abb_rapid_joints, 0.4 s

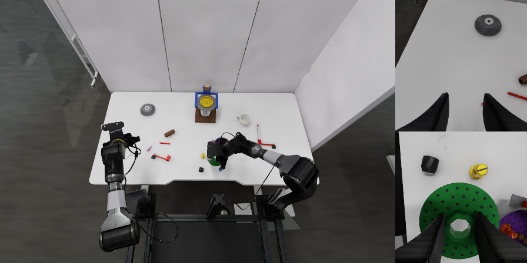R joints 47 93 -54 11 41 -51, 210 -44 109, 8 32 -94, 100 -2 8, 28. L joints 14 49 -43 -1 46 1, 239 369 246, 64 17 -75, 25 -97 -1, 32. Camera -151 46 1043, 47 0 -88, 2 -100 1
T_ROB_R: MoveAbsJ [46.6,93.4,-54.1,11.1,41.1,-51.5], vmax, fine, tool0;
T_ROB_R: g_MoveTo 27.9;
T_ROB_L: MoveAbsJ [14.3,48.7,-43.2,-0.6,46.1,0.6], vmax, fine, tool0;
T_ROB_L: g_MoveTo 32.1;

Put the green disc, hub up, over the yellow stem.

T_ROB_R: MoveAbsJ [51.8,106.7,-63.7,14.0,45.0,-63.5], vmax, fine, tool0;
T_ROB_R: g_MoveTo 0.4;
T_ROB_L: g_MoveTo 32.5;
